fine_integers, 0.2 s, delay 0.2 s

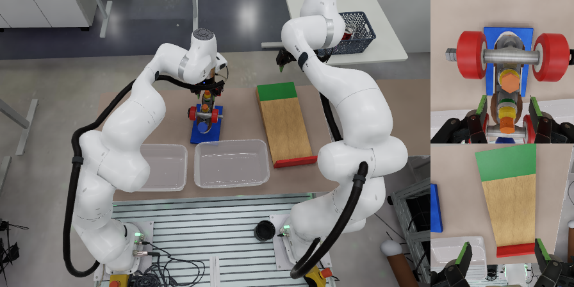R 571 -349 344, 0 0 -100, 0 -100 0, 88. L 537 6 224, -1 0 -100, -16 -99 0, 61. Camera -146 5 1179, 43 -3 -90, -5 -100 1
57127,-34872,34379,-31400,11,4,8760,53739,614,22397,31278,-2505,-81,6142

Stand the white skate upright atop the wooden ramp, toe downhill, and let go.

57125,-34863,34378,-31401,15,-1,8760,53637,545,18832,31349,-2659,-74,6178
